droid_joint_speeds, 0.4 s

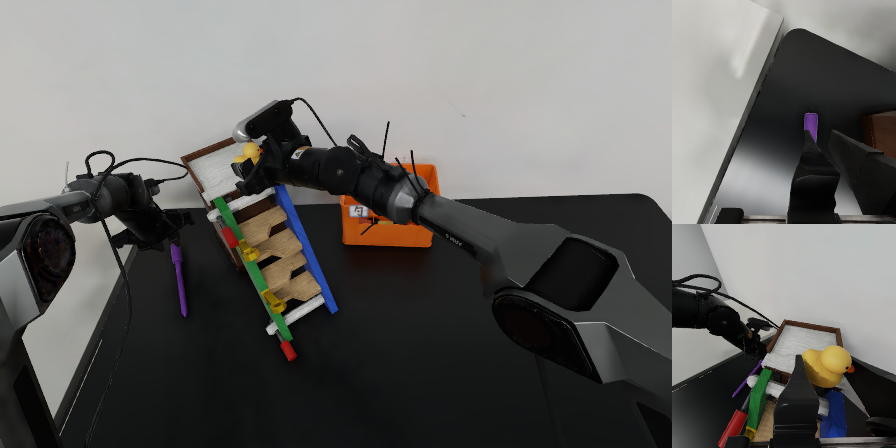R joints 44 137 -124 38 13 -41, 489 192 259, 56 75 -34, 80 -60 -2, 47. L joints 12 129 -89 5 36 -17, 485 410 57, 29 11 -95, 37 -93 1, 24. Camera 27 36 628, 65 3 -76, -1 -100 -4

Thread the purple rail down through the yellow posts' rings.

[0.00, 0.17, -0.24, -0.16, 0.05, 0.16, 0.58, 0.00, 0.00, 0.00, 0.00, 0.00, 0.00, 0.76]
